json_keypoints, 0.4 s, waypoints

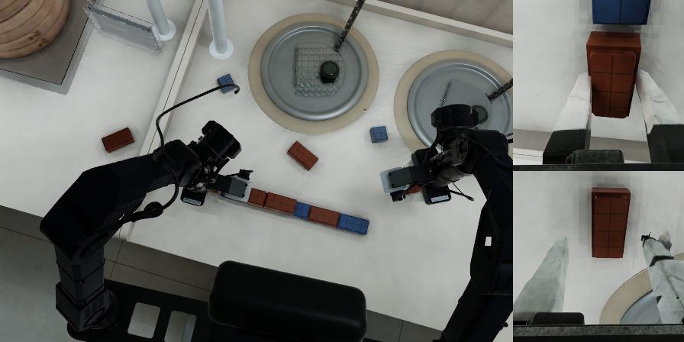R 364 -255 56, -6 12 -99, 92 39 -1, 53. L 285 176 28, 10 -1 -99, -99 7 -10, 33. Camera 121 28 967, 22 4 -97, 20 -98 0
{"right": {"points": [370.8, -269.7, 175.3, 330.0, -269.4, 56.7, 397.4, -241.1, 56.1]}, "left": {"points": [272.5, 176.3, 147.8, 258.8, 177.5, 25.7, 311.1, 173.9, 31.2]}}

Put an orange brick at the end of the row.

{"right": {"points": [371.4, -271.2, 169.1, 330.9, -270.5, 50.2, 399.1, -242.0, 50.1]}, "left": {"points": [272.3, 173.1, 143.4, 265.3, 174.1, 22.1, 303.4, 171.4, 26.0]}}
